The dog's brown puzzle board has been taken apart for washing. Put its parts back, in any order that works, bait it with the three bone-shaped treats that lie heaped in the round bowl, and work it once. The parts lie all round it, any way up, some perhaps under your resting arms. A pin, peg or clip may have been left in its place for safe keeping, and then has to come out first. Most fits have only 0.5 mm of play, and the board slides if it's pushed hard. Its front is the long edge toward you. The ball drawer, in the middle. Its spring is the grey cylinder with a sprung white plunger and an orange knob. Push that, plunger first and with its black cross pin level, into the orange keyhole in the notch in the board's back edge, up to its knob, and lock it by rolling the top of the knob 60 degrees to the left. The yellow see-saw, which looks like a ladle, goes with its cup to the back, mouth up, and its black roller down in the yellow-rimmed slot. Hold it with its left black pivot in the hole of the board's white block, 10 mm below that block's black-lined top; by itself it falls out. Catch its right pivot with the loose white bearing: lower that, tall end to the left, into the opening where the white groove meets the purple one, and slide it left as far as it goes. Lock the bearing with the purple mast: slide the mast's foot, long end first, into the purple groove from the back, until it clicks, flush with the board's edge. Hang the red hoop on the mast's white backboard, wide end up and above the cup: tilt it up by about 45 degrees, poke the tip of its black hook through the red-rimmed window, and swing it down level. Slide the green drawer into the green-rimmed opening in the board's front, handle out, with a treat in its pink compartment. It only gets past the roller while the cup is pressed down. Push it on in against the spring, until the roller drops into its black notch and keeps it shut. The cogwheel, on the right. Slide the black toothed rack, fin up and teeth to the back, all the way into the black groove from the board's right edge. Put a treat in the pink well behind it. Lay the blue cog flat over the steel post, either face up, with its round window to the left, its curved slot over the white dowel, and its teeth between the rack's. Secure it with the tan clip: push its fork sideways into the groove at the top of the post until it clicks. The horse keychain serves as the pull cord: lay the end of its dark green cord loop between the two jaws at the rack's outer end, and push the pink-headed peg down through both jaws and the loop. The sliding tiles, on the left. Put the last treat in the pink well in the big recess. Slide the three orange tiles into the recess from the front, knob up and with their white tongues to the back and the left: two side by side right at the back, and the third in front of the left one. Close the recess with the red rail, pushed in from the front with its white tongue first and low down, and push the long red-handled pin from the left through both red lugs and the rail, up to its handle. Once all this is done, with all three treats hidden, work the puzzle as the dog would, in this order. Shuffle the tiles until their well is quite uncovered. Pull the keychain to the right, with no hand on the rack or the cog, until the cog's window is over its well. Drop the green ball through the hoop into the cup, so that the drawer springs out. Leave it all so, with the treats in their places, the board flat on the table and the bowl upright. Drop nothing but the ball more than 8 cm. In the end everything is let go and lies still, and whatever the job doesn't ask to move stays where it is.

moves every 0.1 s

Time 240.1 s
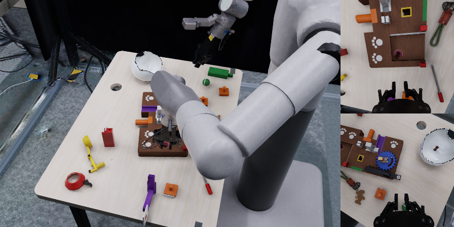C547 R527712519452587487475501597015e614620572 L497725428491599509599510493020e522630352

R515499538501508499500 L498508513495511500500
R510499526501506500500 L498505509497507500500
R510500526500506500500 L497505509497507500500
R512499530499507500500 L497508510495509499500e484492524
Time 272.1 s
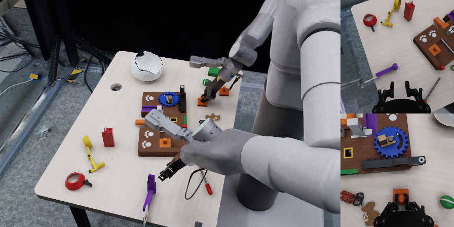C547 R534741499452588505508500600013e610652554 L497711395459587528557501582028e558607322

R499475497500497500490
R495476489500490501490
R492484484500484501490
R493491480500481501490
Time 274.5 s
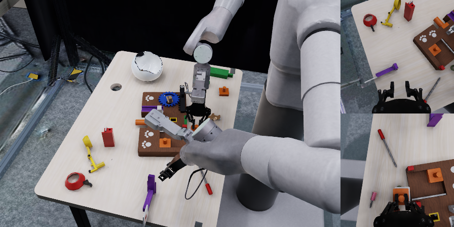C547 R524731451494587451401501514013e564641546 L497711395459587528557501582028e558607322

R494504492500493501490
R496508494500494501490
R498508494500495501490
R498506495500496501490
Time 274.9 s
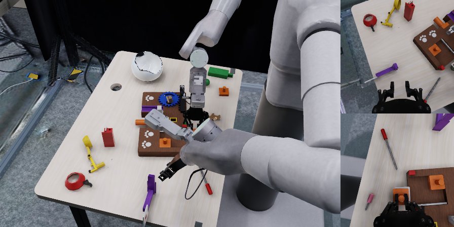C547 R523733449497587450400500507013e560641543 L497711395459587528557501582028e558607322

R499505496500497500490
R498505497501497500490
R498504497
R498503496500498501490e500504495
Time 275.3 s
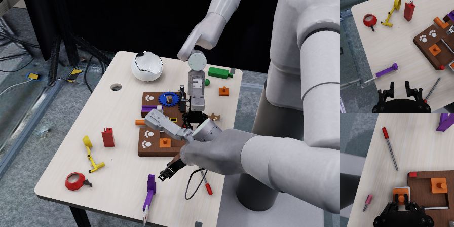C547 R522735447499587451400501503013e559641540 L497711395459587528557501582028e558607322

R499504497499497501490
R500503497
R500501498
hold
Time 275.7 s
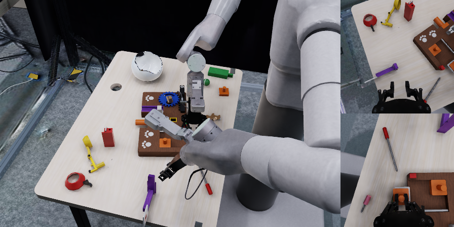C547 R522736447499587450400500501013e559642539 L497711395459587528557501582028e558607322

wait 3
R487501500501500499508
R473502501
R468501502
R475501503501501501500
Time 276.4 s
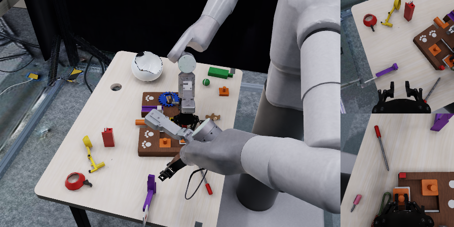C547 R514737447501587451400501500014e555641535 L497711395459587528557501582028e558607322

R483501505
R486501507
R490501510
R493501512
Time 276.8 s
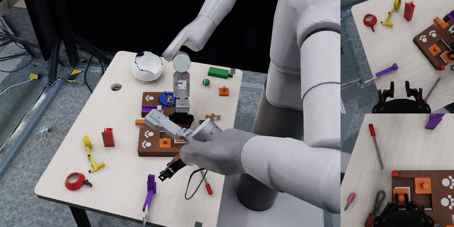C547 R510737449501587451400501501014e554641534 L497711395459587528557501582028e558607322

R493500512
R491500510
R485501506
R481501503
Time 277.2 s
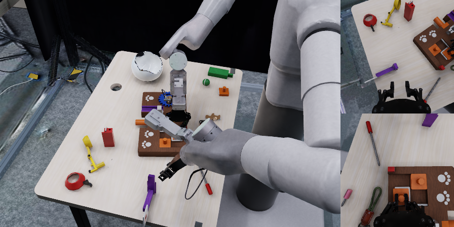C547 R507737451501587451400501500014e553640534 L497711395459587528557501582028e558607322

R479500503
R481500503
R480500503
R484500504e499503494
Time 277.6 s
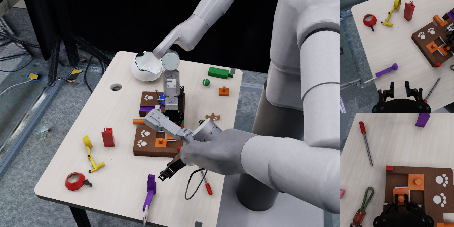C547 R502738451501587451400501500014e551640530 L497711395459587528557501582028e558607322

R486500504e500503495
R489500503
R490500502
R490500503
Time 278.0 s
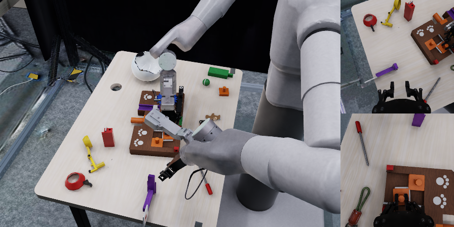C547 R499738451501587451400502500014e551641528 L497711395459587528557501582028e558607322

R491500503
R491500503
R490500503
R491500504
